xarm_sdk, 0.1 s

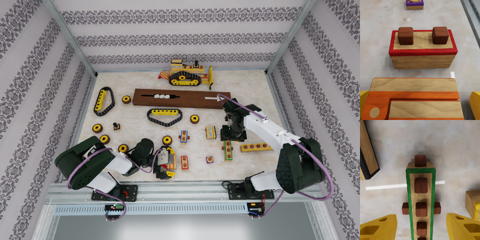R 225 -232 71, 1 0 -100, -6 -100 0, 46. L 128 46 13, 1 -86 -51, -100 -2 2, 92. Camera -102 2 848, 49 1 -87, -1 -100 -1
right.set_servo_cartesian([225.4, -231.8, 71.4, -180.0, -0.7, -3.6])
right.set_gripper_position(423)
left.set_servo_cartesian([128.1, 46.1, 12.6, 178.2, -59.4, -87.3])
left.set_gripper_position(841)

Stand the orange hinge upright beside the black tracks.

right.set_servo_cartesian([225.3, -231.9, 71.6, -180.0, -0.8, -3.7])
right.set_gripper_position(421)
left.set_servo_cartesian([132.9, 42.2, 17.2, 181.1, -60.5, -89.3])
left.set_gripper_position(850)
